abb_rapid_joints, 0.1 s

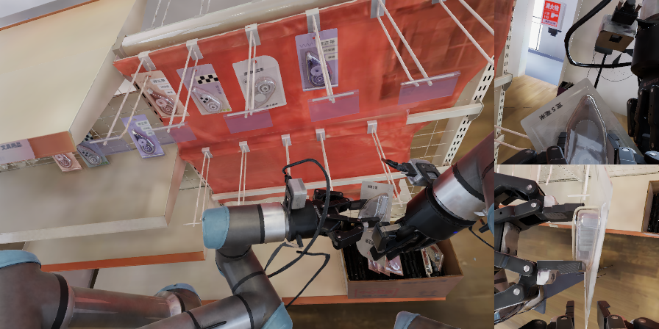R joints 69 -132 116 -56 -65 146, 195 -110 894, -11 50 -86, 12 -85 -51, 26. L joints 29 -103 142 -200 -110 172, 270 -96 910, 13 -94 -31, -95 -21 24, 44. Camera -1 -4 1478, 59 21 -78, 1 -97 -26
T_ROB_R: MoveAbsJ [68.6,-132.0,115.8,-55.5,-64.5,146.1], vmax, fine, tool0;
T_ROB_R: g_MoveTo 26.4;
T_ROB_L: MoveAbsJ [29.4,-103.2,142.3,-200.0,-109.9,172.2], vmax, fine, tool0;
T_ROB_L: g_MoveTo 43.6;

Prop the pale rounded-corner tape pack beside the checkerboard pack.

T_ROB_R: MoveAbsJ [62.2,-134.6,112.8,-47.2,-66.7,139.5], vmax, fine, tool0;
T_ROB_R: g_MoveTo 26.3;
T_ROB_L: g_MoveTo 26.2;
